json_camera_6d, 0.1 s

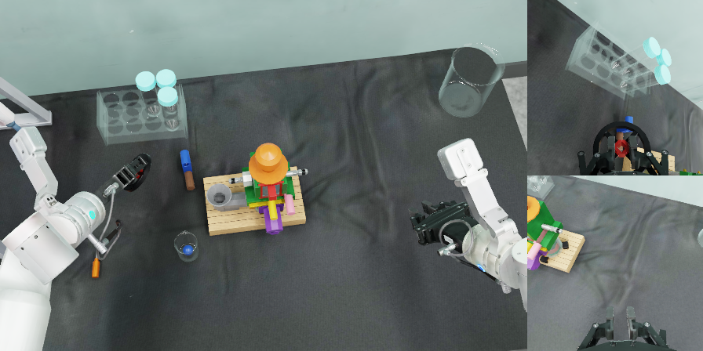R 240 55 986, -33 -25 91, 88 -42 21, 16. L -221 -7 1083, 27 -41 87, 71 -53 -47, 16. Camera 1083, 0 -44 -90
{"right": {"position": [0.240, 0.055, 0.986], "rotation": [-0.330, -0.871, -0.364, 0.883, -0.421, 0.206], "gripper": 0.016}, "left": {"position": [-0.221, -0.007, 1.083], "rotation": [-0.651, -0.745, -0.145, 0.709, -0.529, -0.467], "gripper": 0.016}}

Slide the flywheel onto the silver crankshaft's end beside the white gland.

{"right": {"position": [0.240, 0.055, 0.986], "rotation": [-0.330, -0.871, -0.364, 0.884, -0.421, 0.205], "gripper": 0.015}, "left": {"position": [-0.205, -0.002, 1.076], "rotation": [-0.750, -0.661, -0.039, 0.592, -0.644, -0.484], "gripper": 0.000}}
